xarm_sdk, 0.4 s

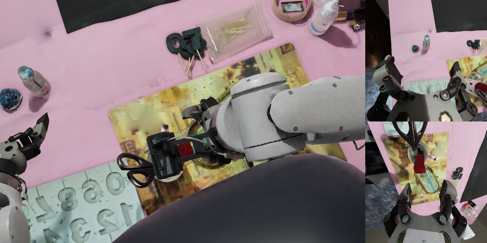R 311 -75 210, 19 25 -95, 98 -10 17, 76. L 455 231 217, 79 -15 -59, -15 -99 4, 121. Camera 183 12 1005, 20 -8 -98, -38 -93 0
right.set_servo_cartesian([310.8, -75.0, 209.8, 170.0, -15.6, 86.7])
right.set_gripper_position(537)
left.set_servo_cartesian([455.5, 230.6, 217.0, 175.9, -53.5, -5.5])
left.set_gripper_position(850)

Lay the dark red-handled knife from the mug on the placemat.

right.set_servo_cartesian([304.0, -63.2, 210.3, 170.9, -13.6, 91.0])
right.set_gripper_position(532)
